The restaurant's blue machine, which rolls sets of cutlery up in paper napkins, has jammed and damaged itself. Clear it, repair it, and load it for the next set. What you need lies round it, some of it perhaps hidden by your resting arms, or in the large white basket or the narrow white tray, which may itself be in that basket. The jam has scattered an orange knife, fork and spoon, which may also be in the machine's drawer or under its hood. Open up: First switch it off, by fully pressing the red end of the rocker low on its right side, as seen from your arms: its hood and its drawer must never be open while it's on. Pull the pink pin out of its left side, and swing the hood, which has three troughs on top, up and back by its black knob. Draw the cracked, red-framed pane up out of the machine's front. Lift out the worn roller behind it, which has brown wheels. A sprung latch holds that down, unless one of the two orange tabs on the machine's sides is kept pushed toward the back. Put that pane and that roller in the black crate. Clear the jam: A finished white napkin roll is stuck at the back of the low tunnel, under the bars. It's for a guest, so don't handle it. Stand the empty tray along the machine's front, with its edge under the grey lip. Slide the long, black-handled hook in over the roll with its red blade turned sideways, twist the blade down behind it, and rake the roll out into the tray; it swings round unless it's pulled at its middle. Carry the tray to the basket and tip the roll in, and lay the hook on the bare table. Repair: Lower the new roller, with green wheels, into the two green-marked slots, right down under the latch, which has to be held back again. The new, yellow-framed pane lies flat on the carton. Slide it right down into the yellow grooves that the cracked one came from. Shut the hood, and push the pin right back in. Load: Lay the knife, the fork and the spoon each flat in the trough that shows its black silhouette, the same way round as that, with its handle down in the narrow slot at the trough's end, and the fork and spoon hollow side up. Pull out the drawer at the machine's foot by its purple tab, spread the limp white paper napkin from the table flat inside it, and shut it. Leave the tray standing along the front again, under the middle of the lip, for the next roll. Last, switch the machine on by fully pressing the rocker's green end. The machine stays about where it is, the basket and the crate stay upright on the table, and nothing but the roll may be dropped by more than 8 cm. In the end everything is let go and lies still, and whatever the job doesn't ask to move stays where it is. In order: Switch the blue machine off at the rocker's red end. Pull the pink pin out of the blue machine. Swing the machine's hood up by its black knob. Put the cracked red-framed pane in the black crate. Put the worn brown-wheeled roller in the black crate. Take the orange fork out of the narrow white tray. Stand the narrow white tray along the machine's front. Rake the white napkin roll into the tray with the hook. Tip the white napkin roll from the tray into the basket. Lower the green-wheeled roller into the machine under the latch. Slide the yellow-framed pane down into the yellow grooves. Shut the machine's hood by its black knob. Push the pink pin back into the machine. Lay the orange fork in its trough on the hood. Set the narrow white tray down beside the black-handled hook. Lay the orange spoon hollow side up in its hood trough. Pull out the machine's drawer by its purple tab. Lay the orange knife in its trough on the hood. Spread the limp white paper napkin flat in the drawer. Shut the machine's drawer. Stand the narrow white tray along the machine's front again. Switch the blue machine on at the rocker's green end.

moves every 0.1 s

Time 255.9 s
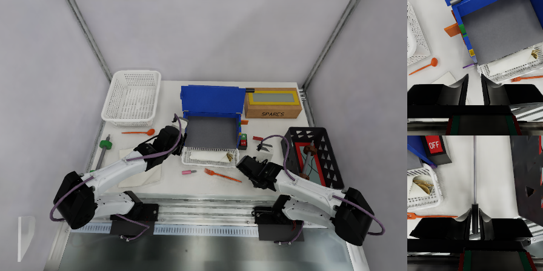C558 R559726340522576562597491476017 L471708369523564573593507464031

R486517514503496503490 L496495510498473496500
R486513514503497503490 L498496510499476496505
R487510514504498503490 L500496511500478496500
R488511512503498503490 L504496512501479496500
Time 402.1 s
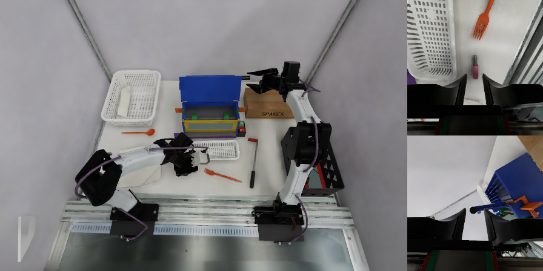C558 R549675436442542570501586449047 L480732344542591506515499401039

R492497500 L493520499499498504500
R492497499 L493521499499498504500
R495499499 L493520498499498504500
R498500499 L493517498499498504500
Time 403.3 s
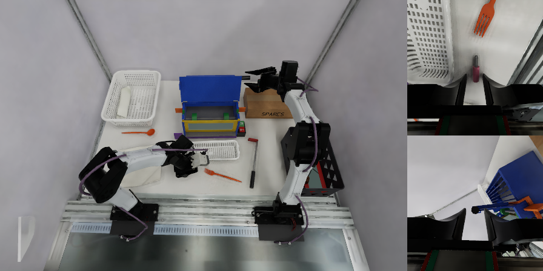C558 R546674436441540570501587451047 L478736344540591506517499401039

R501502499 L498503499
L498503499
L498503499
L498503499
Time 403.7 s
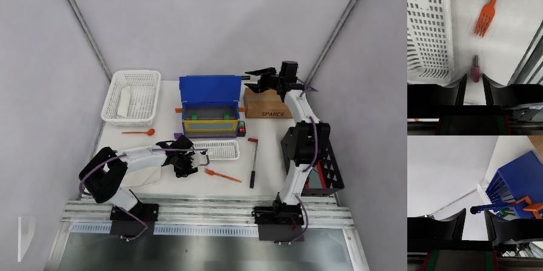C558 R546674436441540570501587451047 L478736345540591506517499401039

L498503499
R500499499500500500460 L498502499
R500499499500500500460 L498503499
R500499499500500500467 L498503499
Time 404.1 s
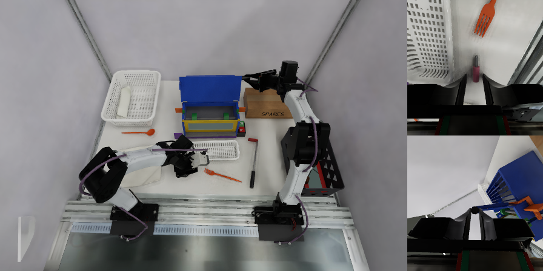C558 R546674436441540570501587451019 L478736345540591506517499401039

R500501498499499500483 L498503499
R500501498499499500483 L498503499
R500501498499499500483 L498503499
R499499491 L498503499
R499496484498499500490 L498502499
R500495473496499500490 L498502499500501501462
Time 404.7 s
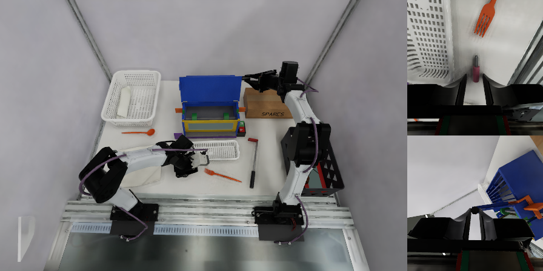C558 R546673435441539570501588452019 L479736345540591506517499401032

R500495465495499500490 L498503499500501501462
R500497458494499500490 L498490498500501502476
R500501456493499500490 L498478498499501502486
R500505458493499500490 L490465500499501504486
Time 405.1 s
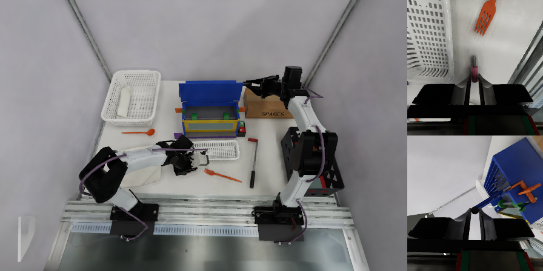C558 R547671423441542569501586448019 L477736344538593505518499402016

R499509461494499500490 L484453503499501506486
R499509470495499500490 L485451505501501504490
R499511473496499500490 L474457508503502506490
R500512477496499500490 L464466508504503508490
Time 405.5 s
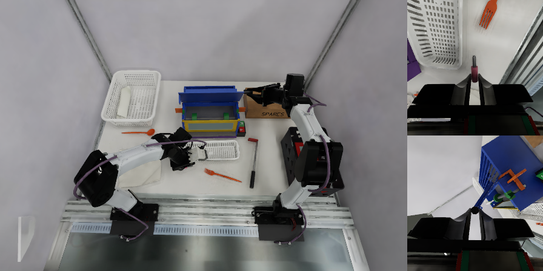C558 R547674413441546567501583445019 L473726346532594506519500402015

R500513475496499500490 L456469510505503510490
R500515477497499500490 L456472516509505508490
R499517478497499500490 L457475521513506506490
R499518479497498500490 L457480523516507504490
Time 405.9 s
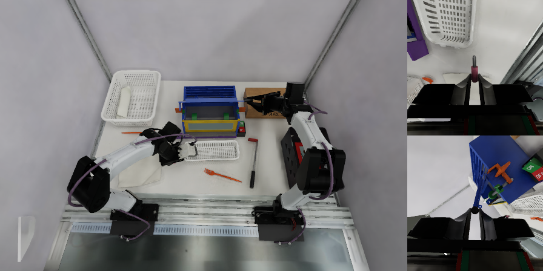C558 R547679405442549565502580441019 L460721351524596513519508402015

R499512487 L470485516512507503490
R499512489 L475489520512508502490
R499514489500499501490 L481488530514509500490
R499518487 L479487538517509499490
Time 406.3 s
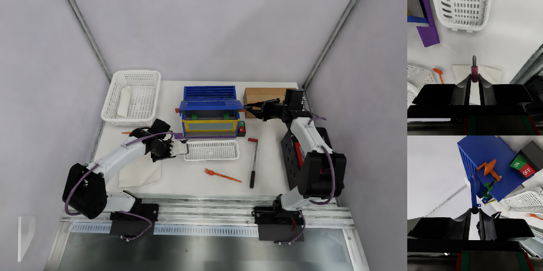C558 R547685400442552562502577437019 L450720358522595521515518403015

R499518489501498501490 L488483544518509497490
R499514493502498501490 L500478548519511496490
R499511495504499501490 L509475552518511495490
R499502498505498501490 L511477542514509495490
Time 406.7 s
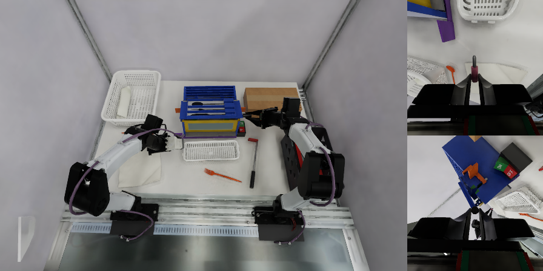C558 R547694396442555560502575433019 L447719368523592531510529405015

R499503498505498501490 L515472545515508493490
R499504498504498501490 L518469547515508492490
R499509497503498501490 L519467551516508491490
R499507497 L517470544514507492490
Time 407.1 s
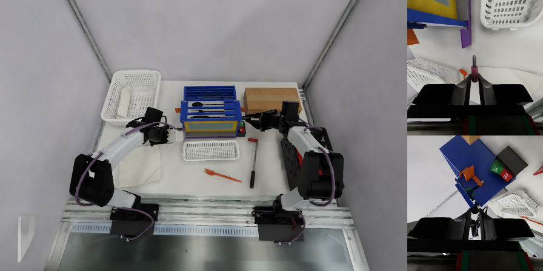C558 R547697396442554561502576435019 L449717379527589538507537407015

R499506497 L516471538513507492490
R499506497 L515472534512507493490
R499507497500498501490 L515471534512507493490
R499507497 L514472531511506493490
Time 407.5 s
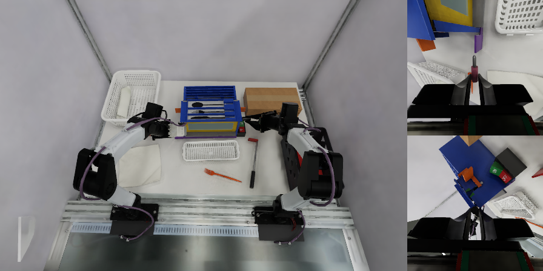C558 R547698396442553562502577436019 L451715386530586541505542409015

R499507497 L512473527510506493490
R499507497 L512474524509505493490
R499508497498498501490 L511474522509505494490
R499508497497498501490 L511475521509505494490
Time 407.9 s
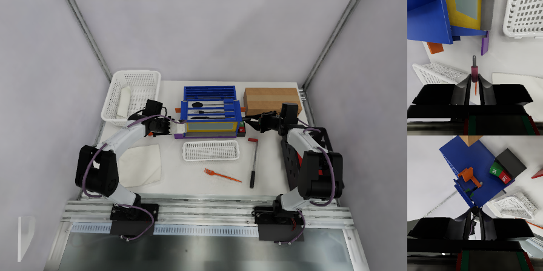C558 R547698396442552562502577437019 L452714390532584543504544410015

R499509497497498501490 L511475521509504494490
R499510497497498501490 L510474521509504494490
R499510497497498501490 L509475519508504495490
R499509497497498501490 L509475516508504495490
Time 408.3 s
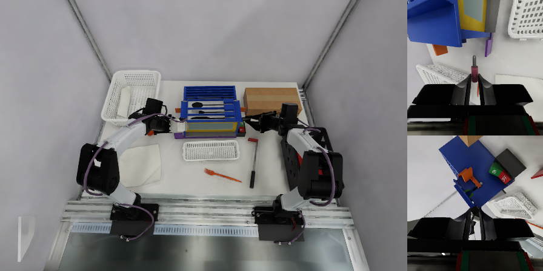C558 R547699396442553562502577436019 L453713393533583545504546411015

R499509497497498501490 L508476513507504495490
R499508497498498501490 L508477512507503495490
R499508497497498501490 L508478511507503495490
R499507497 L507478511507503495490
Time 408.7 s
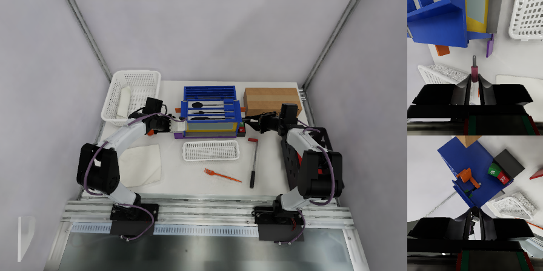C558 R547699396442553562502577436019 L453712394535582545504547412015

R499505497 L506479510506503496490
R499505497 L504484507505502497490
R498505497 L503489503503501498490
R499505497 L501495500
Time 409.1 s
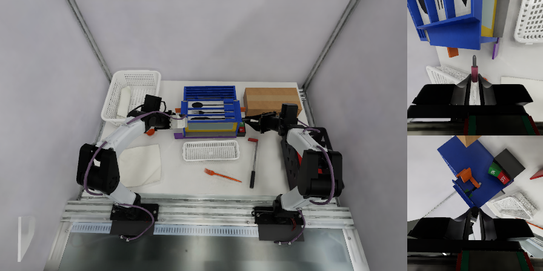C558 R547699396441552561502577436019 L455708396538579548503551414015

R499505497 L500496499
R499505497 L499497499
R499505497 L499498499
R499504497
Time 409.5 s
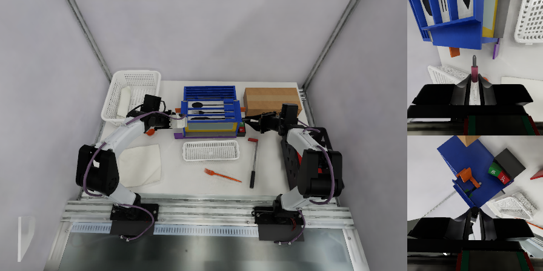C558 R547699396440552561502577436019 L455707396539578549503552414016

R499504497
R499504498 L499502499
R499504498 L499502499
R499504498
R499504498 L499502499
R499504498
R499504498
R499504498
R499504498
R499504498
R499504498
R499504498498500500525 L501501500
R499504498498500500525 L502501501
R503499494498500500523 L504501502
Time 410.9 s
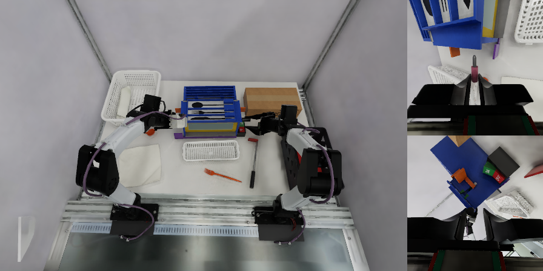C558 R547702394439555558502574433042 L455707396539578549503552414016

R508486495 L506500503
R513479490504501499500 L508500505500500499490
R517474486504501498500 L508501506
R514474479508497495500 L510503505
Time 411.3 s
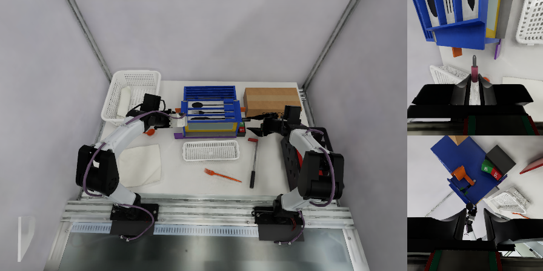C558 R550700391439555557503573432044 L455706397539578550504553415016

R509477475512492491500 L511503506
R499484477517486488500 L511503505
R493489480520483487500 L508504504
R490495484522482486500 L506505503
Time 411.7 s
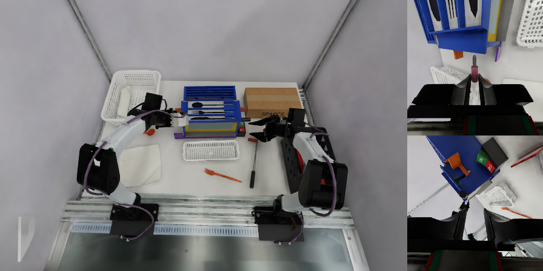C558 R550699383437556554515576437044 L457705398540577549504552415016

R488497486523481485500 L505505503
R486495488525481485500 L505505503
R484493489526480485500 L505504503
R485493489526480485500 L505504503
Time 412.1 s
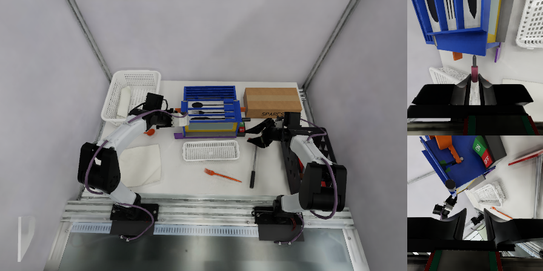C558 R546704376434558547537580454044 L458707398539578549504551414016

R486494491526480485500 L503501502
R486495491526481486500 L501499502
R486496491526481486500 L500498502
R487497491526482486500 L500498502
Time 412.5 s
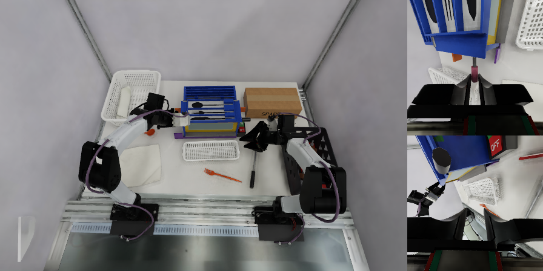C558 R542707370431559542552581472044 L458707398539578548504551414016

R488496494527482486500 L500498502
R488497495528482486500
R489498496528483486500
R489499497529483486500
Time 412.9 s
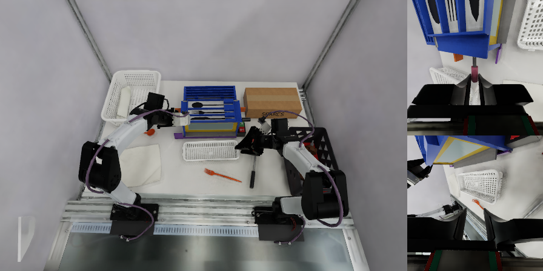C558 R536710362428560535564577500044 L458706399539578549504552415016

R489498499529484486500
R489497501530484487500
R489497503531484488500
R489497503531484489495
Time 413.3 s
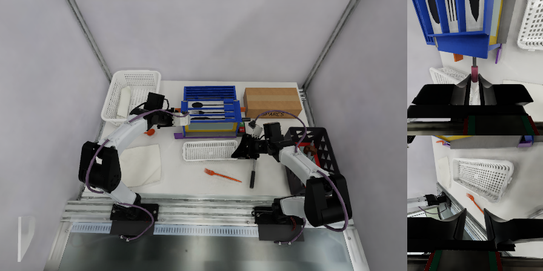C558 R532714356427562529569568526043 L458706399539578549504552415016

R488496504531484490495
R487495505532484491500
R487494506532483492500
R486495506532484493500
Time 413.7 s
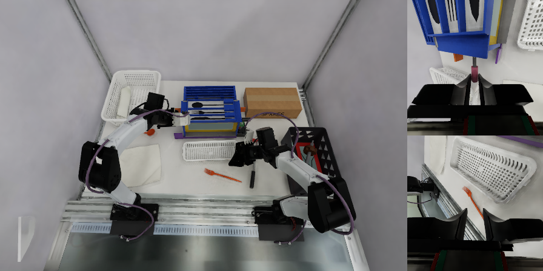C558 R529718350427564524566556551039 L458706399539578549504552415016

R486494507532484493500
R485494506532484494500
R484493507532484494500
R483492508532484495500
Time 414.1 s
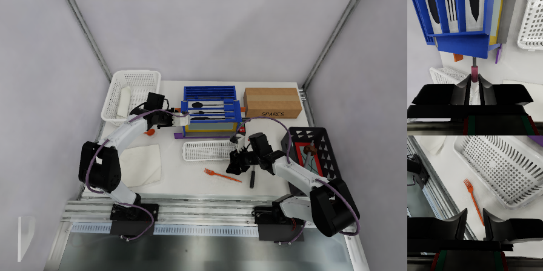C558 R526722344427565520557543570039 L458706399539578549504552415016

R483492508532484495500
R487489514526490498500
R487488515525492499500
R487487516524493500500
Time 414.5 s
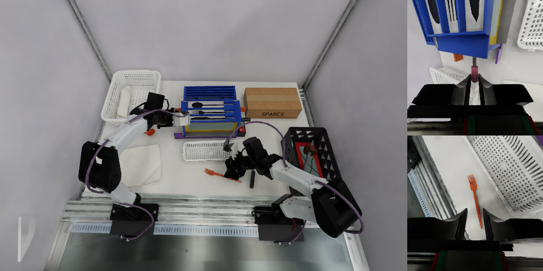C558 R523725341428567517546528584039 L458706399539578549504552415016

R485487512524492500500
R487485514521495501500
R488483517520497502500
R488483518519498503500
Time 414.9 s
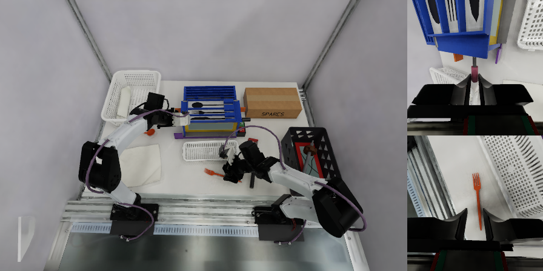C558 R521727338429568516536517592039 L458706399539578549504552415016

R487484516519497503500
R486485514518496503500
R485484514519496503500
R486483516517498504500
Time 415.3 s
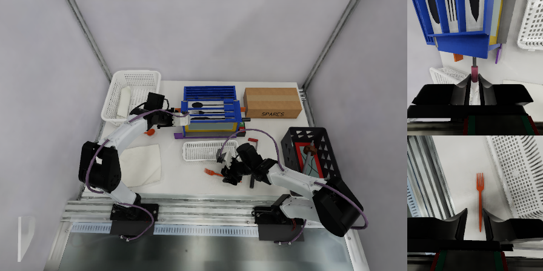C558 R520728336429569514530511595039 L458706399539578549504552415016

R488482518515500505500
R490481520513503505500
R490481521512504506500
R490480520511504506500
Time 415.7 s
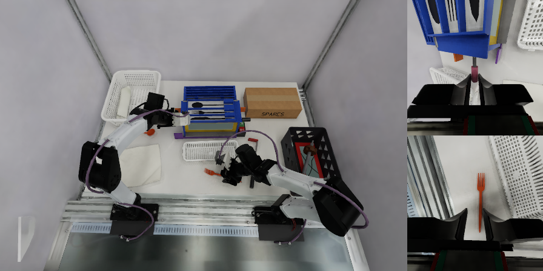C558 R520728336430570514527508596039 L458706399539578549504552415016

R490480519511504506500
R490481517510503506500
R491484514508502506500
R493489510505502504500
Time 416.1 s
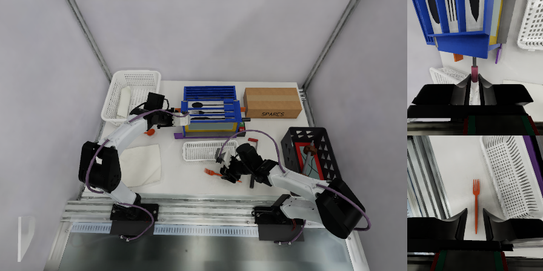C558 R518725340428566522529501596039 L458706399539578549504552415016

R495493506502501503500
R497496503
R498497501
R498498500
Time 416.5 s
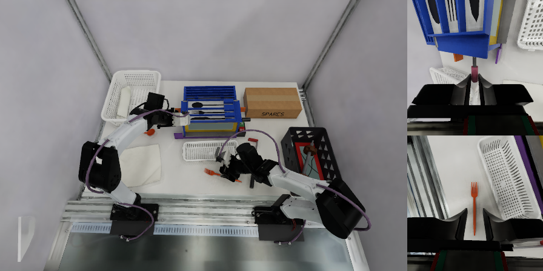C558 R518724341427564523530499596039 L458706399539578549504552415016

hold
hold
hold
hold
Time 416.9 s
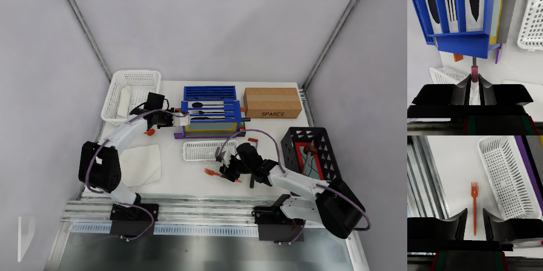C558 R517724341427564523530500595039 L458706399539578549504552415016

hold
hold
hold
hold
